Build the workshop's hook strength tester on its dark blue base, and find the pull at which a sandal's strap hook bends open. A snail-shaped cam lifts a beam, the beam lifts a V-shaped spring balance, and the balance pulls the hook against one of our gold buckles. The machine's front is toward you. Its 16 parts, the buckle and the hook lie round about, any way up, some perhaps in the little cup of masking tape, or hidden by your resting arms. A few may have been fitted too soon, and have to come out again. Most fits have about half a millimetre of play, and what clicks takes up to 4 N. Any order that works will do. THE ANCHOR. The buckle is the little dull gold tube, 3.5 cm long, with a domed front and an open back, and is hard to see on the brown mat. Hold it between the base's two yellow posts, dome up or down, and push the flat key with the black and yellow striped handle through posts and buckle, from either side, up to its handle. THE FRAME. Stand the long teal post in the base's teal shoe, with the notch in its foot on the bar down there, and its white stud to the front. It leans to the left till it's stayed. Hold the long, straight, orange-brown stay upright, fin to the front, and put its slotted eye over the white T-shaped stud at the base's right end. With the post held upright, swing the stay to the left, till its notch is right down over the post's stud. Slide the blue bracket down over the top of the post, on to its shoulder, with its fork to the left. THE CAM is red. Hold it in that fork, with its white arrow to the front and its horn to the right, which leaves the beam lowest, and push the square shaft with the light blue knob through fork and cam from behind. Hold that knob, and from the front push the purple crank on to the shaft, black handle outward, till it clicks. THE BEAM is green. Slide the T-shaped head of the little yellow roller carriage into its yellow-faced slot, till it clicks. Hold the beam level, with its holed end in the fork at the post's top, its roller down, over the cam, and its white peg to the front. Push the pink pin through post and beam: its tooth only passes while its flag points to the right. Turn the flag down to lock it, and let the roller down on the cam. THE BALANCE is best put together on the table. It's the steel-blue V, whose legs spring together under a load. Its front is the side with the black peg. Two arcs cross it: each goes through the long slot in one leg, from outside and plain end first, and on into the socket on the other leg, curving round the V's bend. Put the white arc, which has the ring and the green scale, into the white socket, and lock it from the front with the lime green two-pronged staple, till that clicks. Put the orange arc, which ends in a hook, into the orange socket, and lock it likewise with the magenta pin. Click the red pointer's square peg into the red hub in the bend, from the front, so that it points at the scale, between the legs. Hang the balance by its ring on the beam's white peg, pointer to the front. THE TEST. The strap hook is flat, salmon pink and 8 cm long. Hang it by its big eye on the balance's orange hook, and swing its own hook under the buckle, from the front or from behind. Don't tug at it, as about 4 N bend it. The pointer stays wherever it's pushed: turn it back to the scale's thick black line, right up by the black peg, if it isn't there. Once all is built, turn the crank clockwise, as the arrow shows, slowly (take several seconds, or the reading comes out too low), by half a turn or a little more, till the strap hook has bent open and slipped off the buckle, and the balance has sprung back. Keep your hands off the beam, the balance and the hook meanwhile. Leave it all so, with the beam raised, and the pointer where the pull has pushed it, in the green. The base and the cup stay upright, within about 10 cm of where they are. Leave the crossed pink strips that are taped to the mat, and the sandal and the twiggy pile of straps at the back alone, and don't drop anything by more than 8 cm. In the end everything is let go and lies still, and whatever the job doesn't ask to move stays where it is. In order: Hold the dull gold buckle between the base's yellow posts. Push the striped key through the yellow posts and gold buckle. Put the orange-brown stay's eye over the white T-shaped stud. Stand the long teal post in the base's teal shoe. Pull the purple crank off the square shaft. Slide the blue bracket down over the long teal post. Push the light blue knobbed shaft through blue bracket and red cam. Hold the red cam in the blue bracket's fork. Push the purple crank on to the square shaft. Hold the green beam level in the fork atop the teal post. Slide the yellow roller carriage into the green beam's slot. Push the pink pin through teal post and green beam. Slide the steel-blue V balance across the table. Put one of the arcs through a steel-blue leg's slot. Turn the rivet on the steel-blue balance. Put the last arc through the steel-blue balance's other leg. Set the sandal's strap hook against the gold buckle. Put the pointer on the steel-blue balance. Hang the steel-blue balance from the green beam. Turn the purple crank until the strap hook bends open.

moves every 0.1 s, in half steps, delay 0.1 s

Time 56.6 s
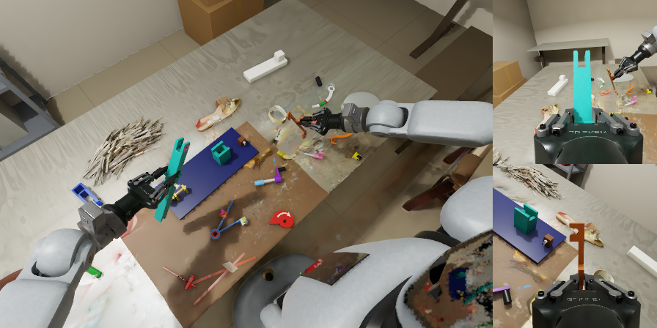C564 R547696391432560542528468590009e666605321 L455657328554531578580508441028e418587190

R430496476497512519492e484542518 L528474563511502486490
R452500479497506512492e489536510 L515482543508500491490e493506541
R459504483497508512492 L515482543508498491490e493510536
R454502487499512516492 L519476555512498489490
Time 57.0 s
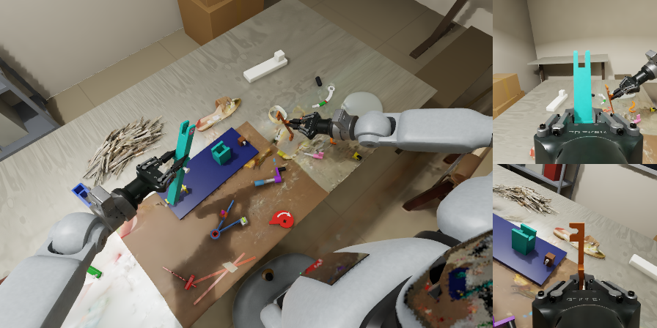C564 R536695388430553547538472588009e663611324 L460652338557521579580505441028e416586201

R439502477497512519492 L530472564513502487490
R459506483497508512492 L517482544507500493490
R462508485499508513492 L516486546508500491490
R459508490498514518492 L520484558511502486490e498534556
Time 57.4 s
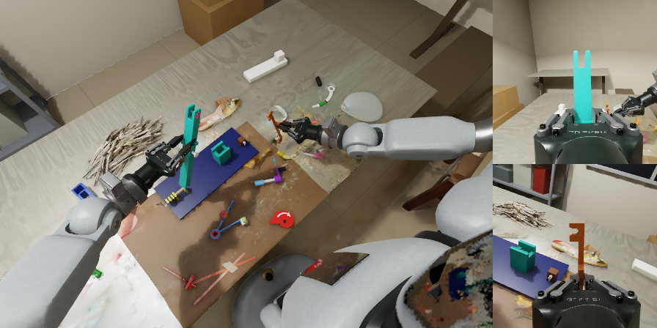C564 R527694386428545553548478585009e659619327 L465648348559512580580503441028e415588212

R453516481497514519492 L530484564513504487490e499546564
R456520483497514519492 L523494567514506485490
R458524487496516521492 L525506568516510482490
R463524488497514519492e469570497 L519516560514508485490
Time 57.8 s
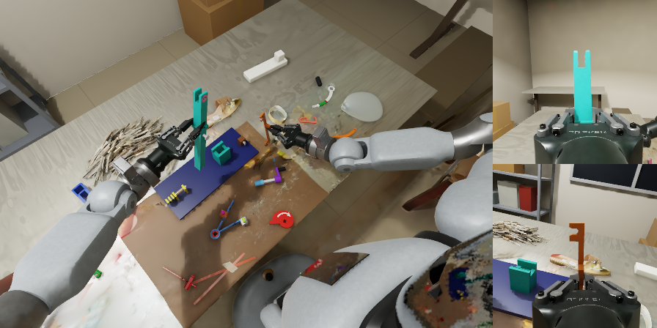C564 R518696384428535560560487579009e653629329 L473646360563497577577500437028e416597225

R467524488498512518492e469570492 L512522555515508488490
R471522493497514515492 L511520553515510488490
R475520494499512513492 L510524547511508490490
R478514493500508512492 L498518539510504492490
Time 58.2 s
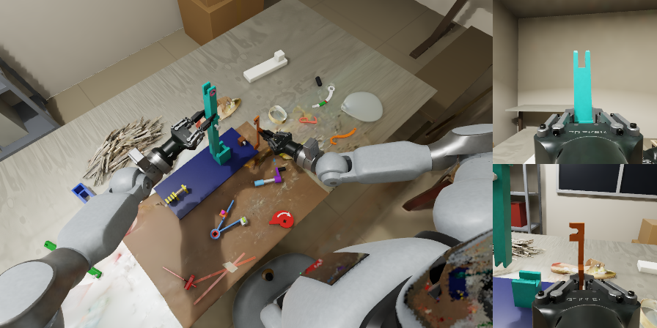C564 R511699382430527566568496573009e647641329 L478650369569484571571498430028e420609241

R488514497498506506492 L497508527508502495490
R488510504 L495514518505500496490
R487506509501502503492 L494514513
R488504511501502503492 L499518509503500499490
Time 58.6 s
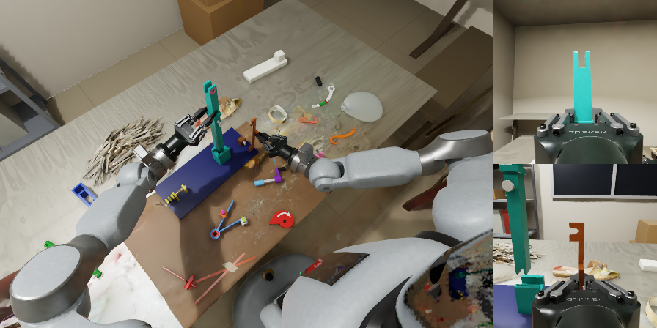C564 R508701382431524568570499571009e643646328 L479653374570479568570499428028e424617248

R489502510 L499510509503500499490
R490500508499502502492 L498506511504500498490
R491502506 L497508508
R491502506 L498512506
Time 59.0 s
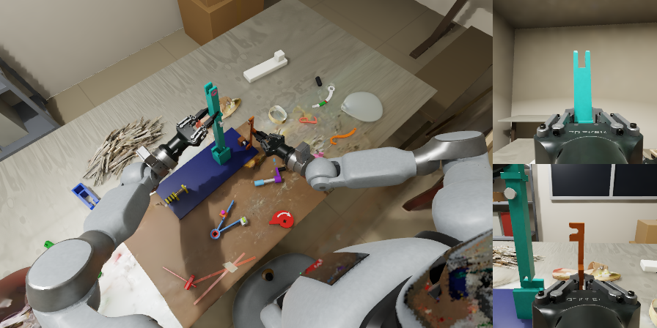C564 R506701383431524569571501570009e641648329 L479656375570477567569499428028e426619251

R495502508502502501492 L497510505501500498490
R493502507 L500508504
R497502505 L500508504
L498502503
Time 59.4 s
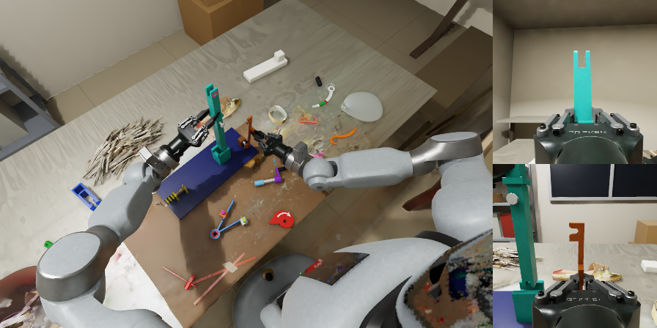C564 R505701384432523569571501570009e640649329 L480658376571476567568499427028e428620254

hold
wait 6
L497504501
L496508500499500502490
L500514500498502503490
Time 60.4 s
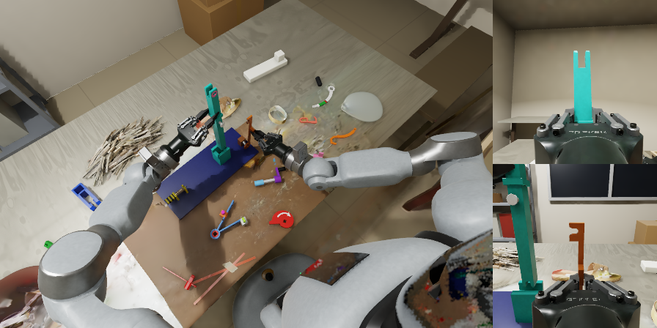C564 R505701385432523570572501570009e640649329 L479658376570476567569499428028e428620254

L503514502498502503490
L505514503496500502490
L504512500
L504508500
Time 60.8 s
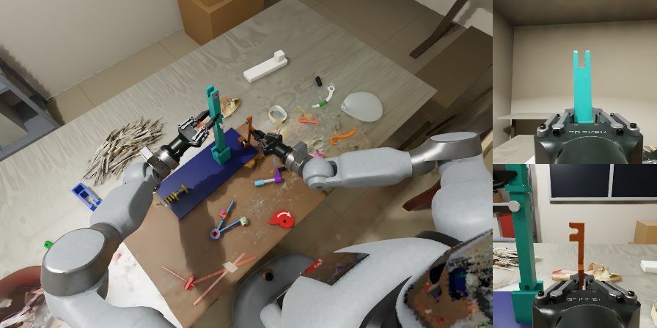C564 R505701385432523570572501570009e640649329 L479661377571478567569499427028e429620255

L504508500499502502490
L506512502
L503514502498500503490
L502512501
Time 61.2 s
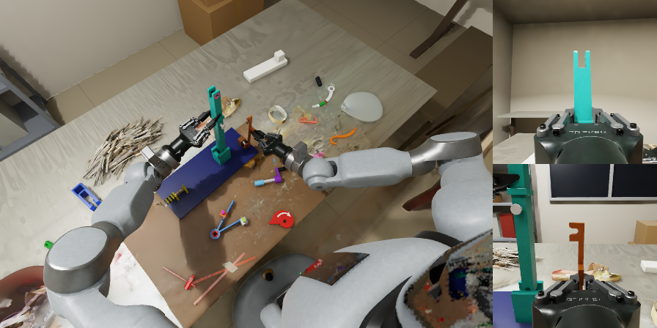C564 R505701385432523570572501570009e640649329 L480662377571480567569499427028e429620256

hold
hold
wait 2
L503508502499500502505
L507516504
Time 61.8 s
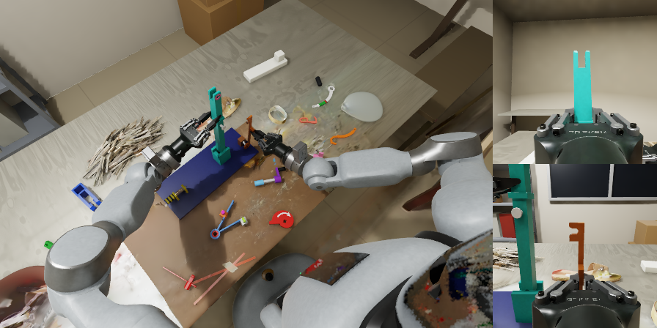C564 R505701385432523570572501570009e640649329 L480663378571481567569499427028e430620257

L506518506496500502500
L504520505
L502520504495500504500
L501518503495500504500
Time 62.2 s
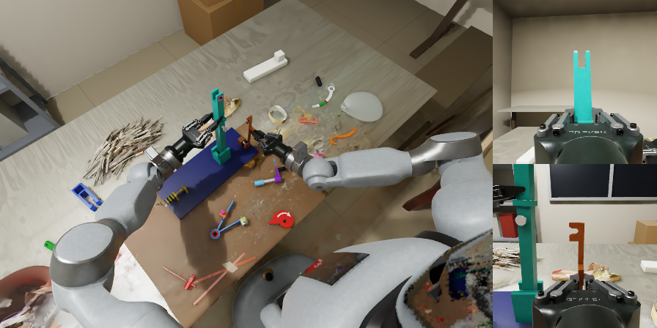C564 R505701385432523570572501570009e640649329 L482667379571483568569499427028e431620258

L497512498494500506500
L494508494493500507500
L493506493493500507500
L491508492493500507500
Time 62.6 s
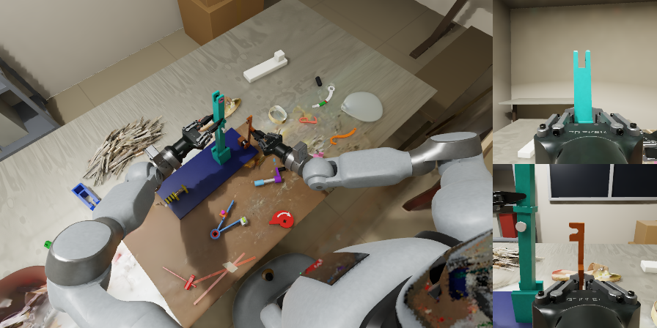C564 R505701385432523570572501570009e640649329 L481669378572489568569499427028e430617259

L493510493493500507500
L491508492493500507500
L491508492493500507500
L491508492493500507500
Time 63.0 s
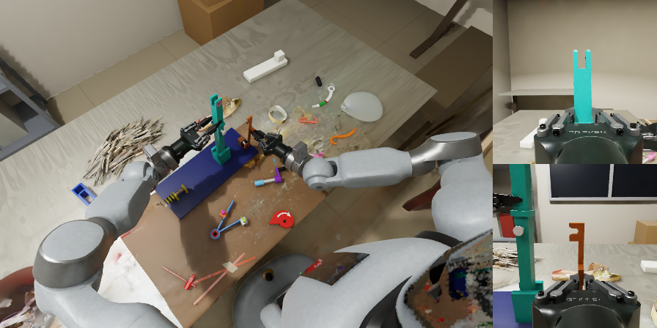C564 R505701385432523570572501570009e640649329 L480671377573496569569499427028e429613258

L493508493495500504500
L493508496
L495506497e497512491
L497506498e497512491
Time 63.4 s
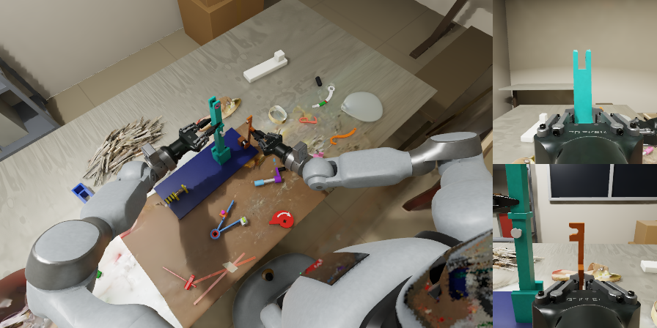C564 R505701385432523570572501570009e640649329 L479671376573499568568499427028e428611257

L496504500
L496502500
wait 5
L500508500502500497490
L498512499506500494490
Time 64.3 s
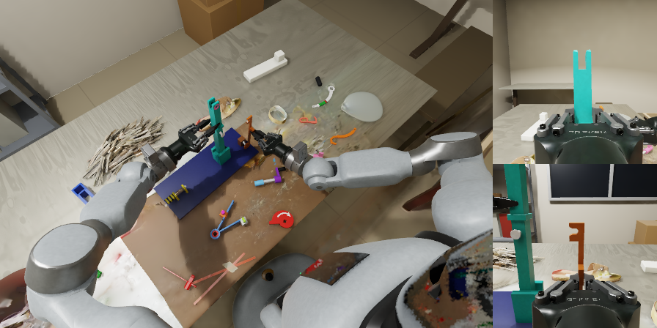C564 R505701385432523570572501570009e640649329 L479672376573499568568499427028e428612256

L500516500
L502512501
L503508502
L503508502
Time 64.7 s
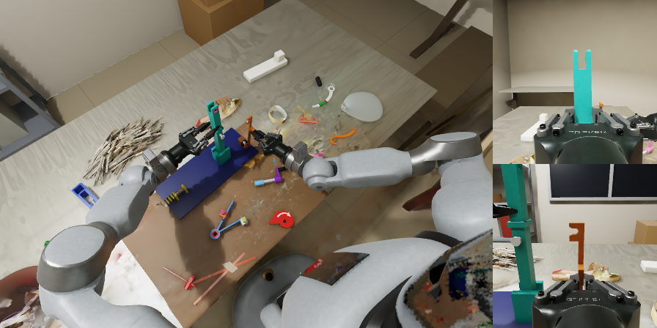C564 R505701385432523570572501570009e640649329 L478675376573496569569499427028e429617256

L503510502
L502510501
L502506501
L503502502
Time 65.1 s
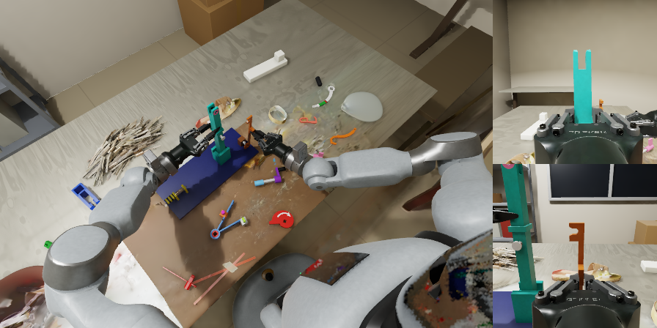C564 R505701385432523570572501570009e640649329 L478677376573496568568499427028e429618257

hold
hold
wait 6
R496502502
R492502505
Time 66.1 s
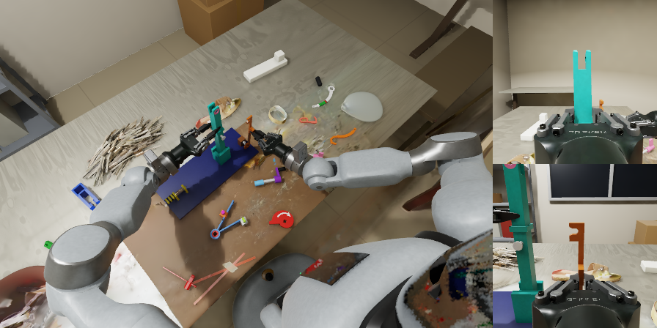C564 R504701385432523570572501570009e640649329 L479677376573496568568499427028e430619257

R490500508
R490500508
R494500506
R498500503
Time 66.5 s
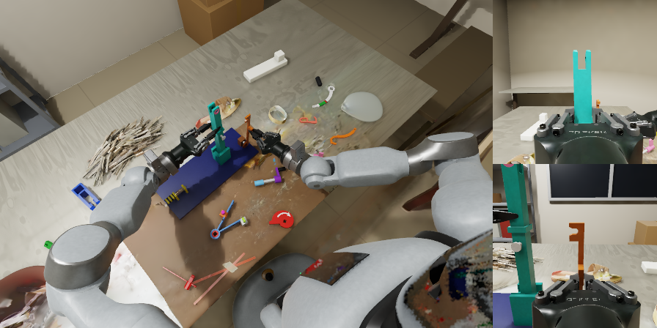C564 R503701386432523570572500570009e638650329 L479677376573496568569499427028e430619257

R501500503
R502500504
hold
R501500503
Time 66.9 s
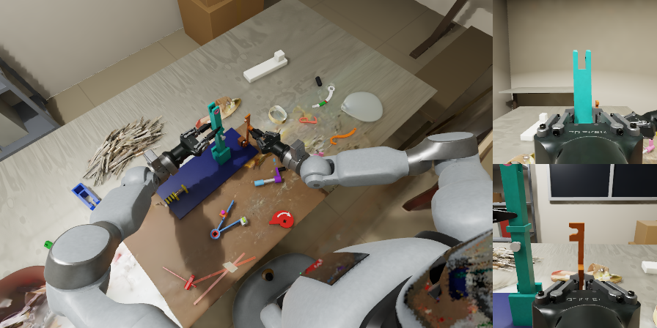C564 R503702387432523570572500570009e638650329 L479677376573496568569499427028e430619257

R499500502
R497500501
R496500500
R494500498
R494500501
R492500505
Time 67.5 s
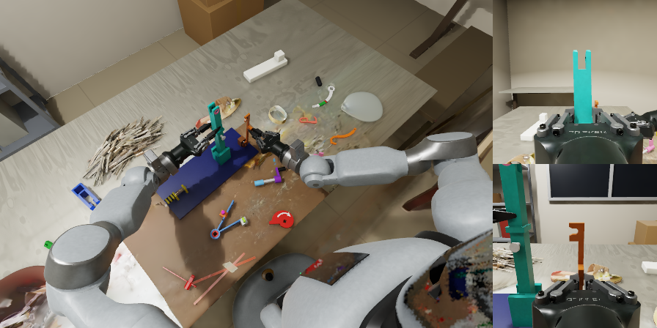C564 R503702387432523570572501570009e638650329 L479677376573496568569499427028e430619257

R491500506
R493500507
R493500507
R493500507
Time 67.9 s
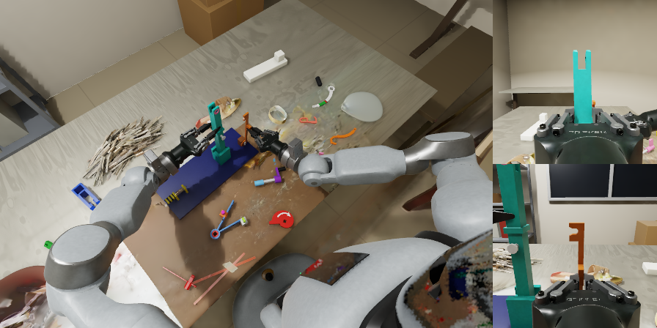C564 R501702388432523570572501570009e637651330 L479677376573496568569499427028e430619257

R495500504
hold
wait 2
R495500497502502497492
R493500493507502493492
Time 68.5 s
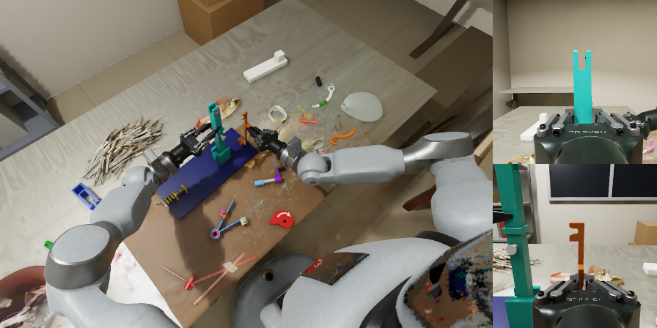C564 R501702389432523570572500570009e636651330 L479677376573496568569499427028e430619257

R492498490508500491492
R492500490508500491492
R492500490508500491492
R492500490508500491492
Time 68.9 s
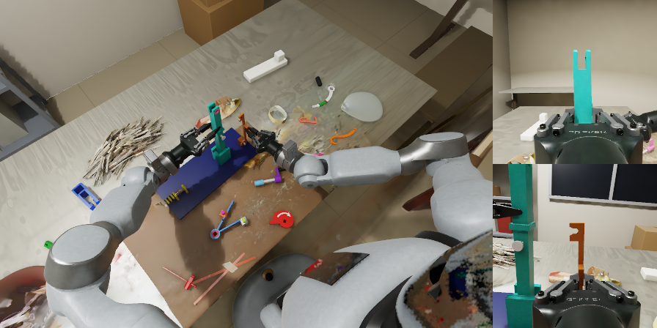C564 R499701388434523572572492569009e634652331 L479677376573496568569499427028e430619257

R489500488509500489492
R487502487510500488492
R489502488510500488492
R490502489509500489492
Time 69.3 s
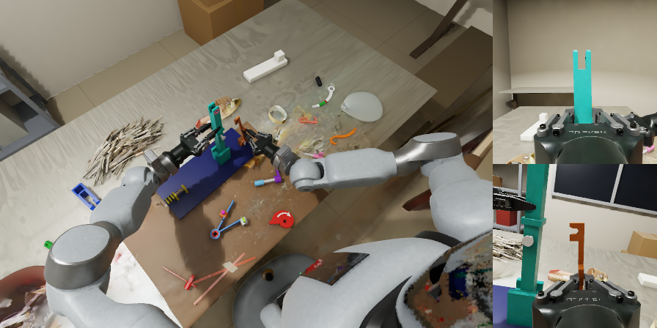C564 R497702386436523573571481568009e631654331 L479677376573496568569499427028e430619257

R492502490507500490492
R494502494504500493492
R494502494504500493492e494510494
R494502494505500492492e493512493
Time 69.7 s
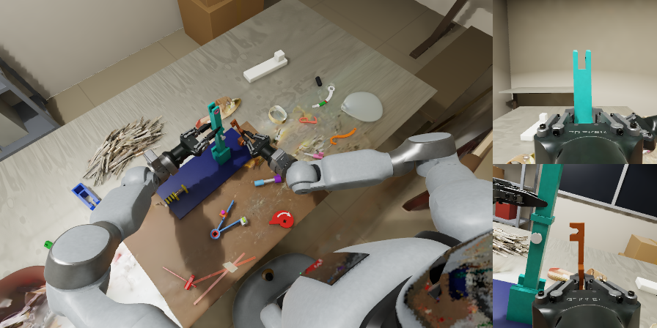C564 R495702384437524574569474567009e629655332 L479677376573496568569499427028e430619257

R494502494506502494492
R495502492506502494492
R499502494
hold
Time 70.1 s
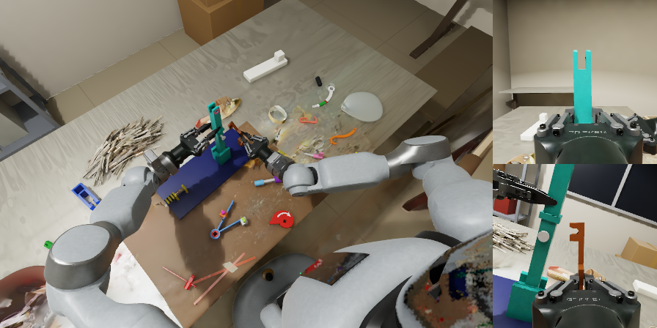C564 R494702383439524575568468566009e627657331 L479677376573496568569499427028e430619257

hold
hold
R498502496504500498492
R494502494506500494492
R491504492508500491492
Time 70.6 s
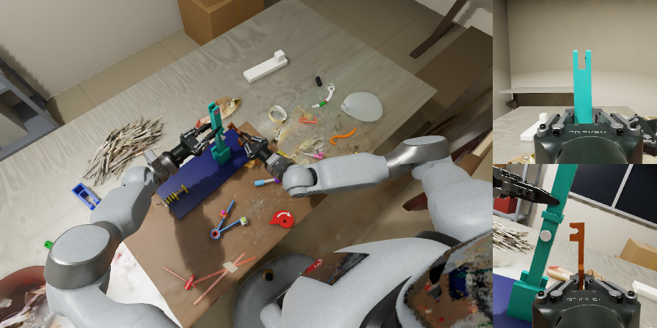C564 R493702383439523576568466565009e626657331 L479677376573496568569499427028e430619257

R489504491511500490492
R489506491512500489492
R488506490510498488492
R487508487509498489492
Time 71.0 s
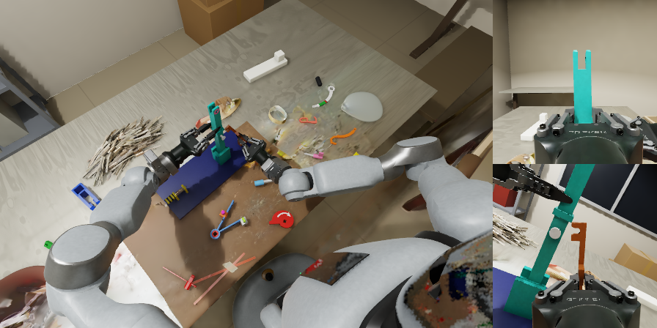C564 R492703382441522578565456562009e623659331 L479677376573496569569499427028e430619257

R486508484508498491492
R486510481504498493491
R482512479503496492491
R482512476505496492491
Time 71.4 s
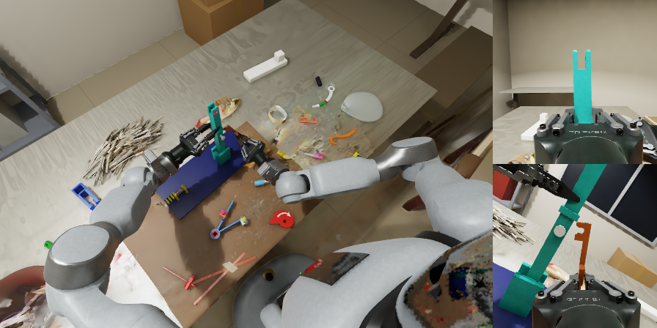C564 R491703382443520580563448558010e621660331 L478677376573496569569499427028e430619257

R484512478504496493491
R484512478500494496491
R484512478497494498490
R485512479496494500490e497510491
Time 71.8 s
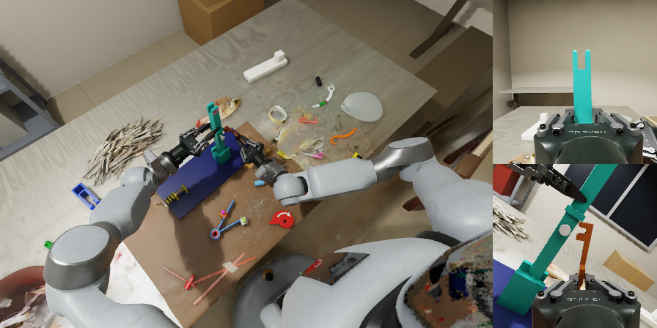C564 R491703381445519581562444555011e619660331 L478677376573496569569499427028e430619257

R485512479496494500490
R485512479496494500490
R485512479496496500490
R485512479496496500490
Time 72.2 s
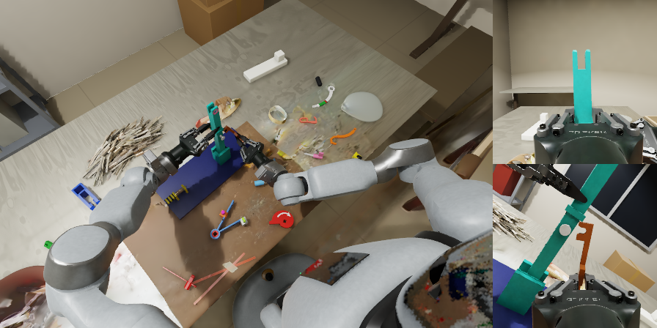C564 R491703382444519581561443555011e619661331 L478677376573496569569499427028e430619257

R485512479496494500490
R485512479496494500490
R485512479496494500490
R485512479496494500490
R485512479496494500490
R485512479496494500490
R491508485488494507490
R497506491481494514490
R497504491486496510490
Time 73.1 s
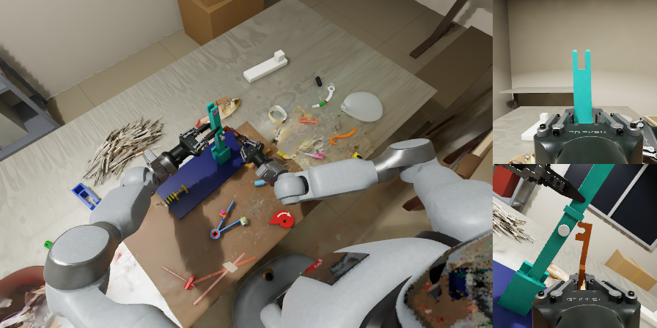C564 R491703382443520580563448558010e620661331 L478677376573496569569499427028e430619257

R502502494490498508491
R507500497489498510491
R507500500489498510491
R507500500494500506492
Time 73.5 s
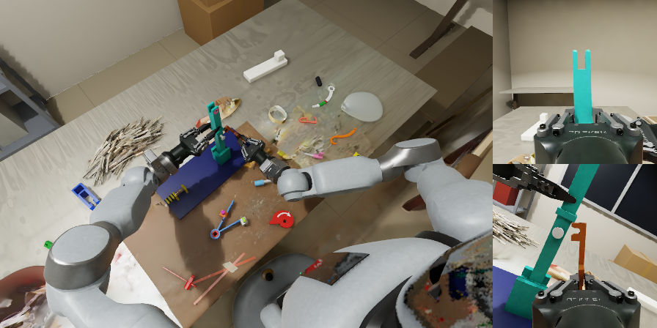C564 R491703382441522577565457562009e623660330 L478677376573496569569500427028e430619257

R508498503494500506492
R509498504493500507492
R510496507493500507492
R510496507493500507492
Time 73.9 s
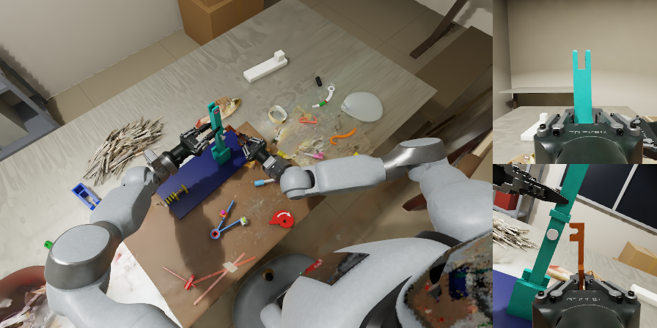C564 R492703382439523576567463564009e625659330 L479677376573496569569500427028e430619257

R508498505494500506492
R506498502
R504500500
Re504506491
